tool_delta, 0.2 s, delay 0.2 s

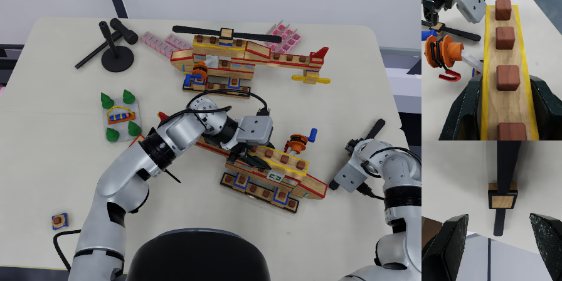R 367 647 260, 34 87 35, -74 2 68, 55. L 119 550 211, 79 52 -31, -37 1 -93, 31. Camera 700, 0 91 42, 100 0 0

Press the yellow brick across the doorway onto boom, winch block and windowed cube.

R500500500500500500501 L493500500500498498469
